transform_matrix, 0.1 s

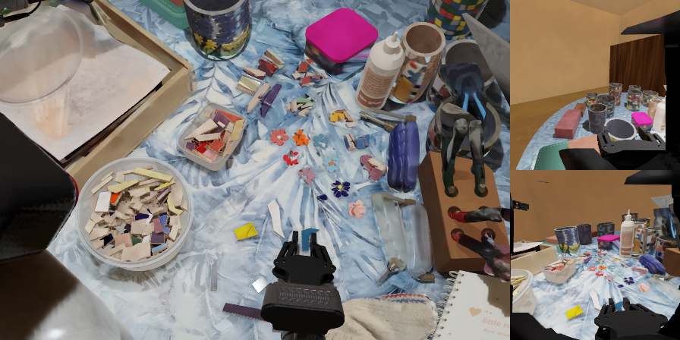R 342 -129 36, 72 54 -43, 57 -82 -5, 21. L 426 311 241, 92 -29 -27, -30 -95 1, 62. Camera 70 -263 959, 31 27 -91, 65 -76 0
right matrix: 0.382 0.574 0.724 0.342 0.209 -0.817 0.538 -0.129 0.900 -0.054 -0.432 0.036; gripper: 0.021
left matrix: 0.262 -0.298 0.918 0.426 -0.072 -0.954 -0.290 0.311 0.962 0.010 -0.271 0.241; gripper: 0.062

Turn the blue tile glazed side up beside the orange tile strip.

right matrix: 0.517 0.476 0.711 0.335 0.075 -0.853 0.517 -0.139 0.853 -0.214 -0.477 0.045; gripper: 0.020
